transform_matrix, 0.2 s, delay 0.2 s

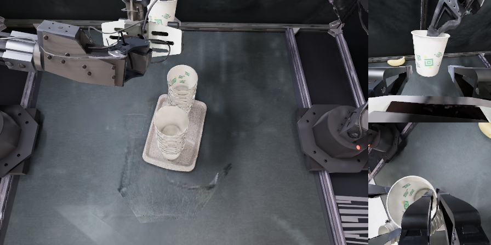R 253 14 283, -15 69 -71, 73 -41 -55, 3. L 166 30 277, 84 -22 -49, -19 -98 12, 62. Camera -244 0 711, 40 -5 -92, -2 -100 5
right matrix: 0.672 0.726 -0.146 0.253 0.593 -0.409 0.694 0.014 0.444 -0.552 -0.705 0.283; gripper: 0.003
left matrix: 0.505 -0.187 0.842 0.166 0.008 -0.975 -0.221 0.030 0.863 0.119 -0.491 0.277; gripper: 0.062

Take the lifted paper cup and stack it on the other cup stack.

right matrix: 0.636 0.764 -0.105 0.225 0.604 -0.409 0.683 0.006 0.480 -0.498 -0.722 0.290; gripper: 0.000
left matrix: 0.506 -0.193 0.841 0.132 0.010 -0.973 -0.229 0.065 0.863 0.125 -0.490 0.298; gripper: 0.063
